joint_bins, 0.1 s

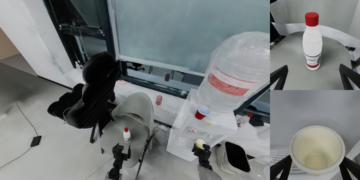R joints 5 -10 -15 51 -14 18 0, 474 -509 497, 84 -38 -39, -41 -91 0, 79. L joints -22 4 -8 -85 1 -8 2, 450 149 602, 92 -18 -34, -19 -98 0, 89. Torso joints -310. Base. Camera 160 61 1477, 73 0 -69, -1 -100 0

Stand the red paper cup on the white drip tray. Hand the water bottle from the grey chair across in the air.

136 131 128 136 128 127 127 228 128 128 128 128 128 128 128 253 128 128 128 128
